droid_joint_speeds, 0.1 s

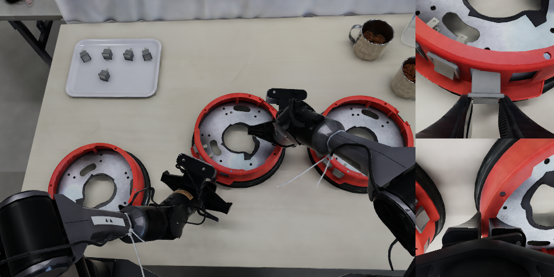R joints 35 110 -64 -16 37 50, 338 -104 63, 27 -2 -96, 5 100 0, 8. L joints -60 98 -25 -61 -24 30, 227 68 53, 58 -27 -76, -41 -91 1, 23. Camera 0 1 853, 38 8 -92, 6 -100 -7

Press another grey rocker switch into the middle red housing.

[0.01, -0.01, 0.02, -0.01, 0.00, 0.02, 1.00, 0.08, -0.02, -0.03, 0.02, 0.05, 0.06, 0.83]
